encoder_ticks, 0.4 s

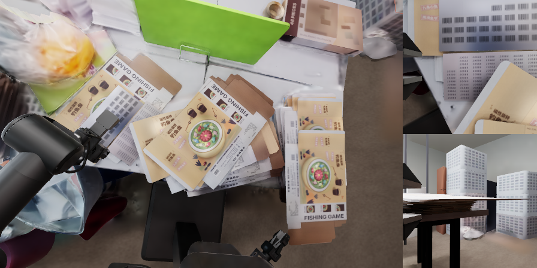R joints 62 -3 0 -94 -130 -18 67, 2 -405 40, 76 -65 -2, -2 0 -100, 34. L joints 81 91 81 -118 83 86 -5, 295 442 197, 0 0 -100, -48 -88 0, 24. Camera 298 197 939, 15 -15 -98, 13 -98 17
2759,2011,2052,975,567,1842,2814,34,2966,3079,2966,710,2987,3030,1995,24

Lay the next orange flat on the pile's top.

2585,2040,2140,838,381,1464,2816,34,2966,3079,2966,710,2987,3030,1995,25
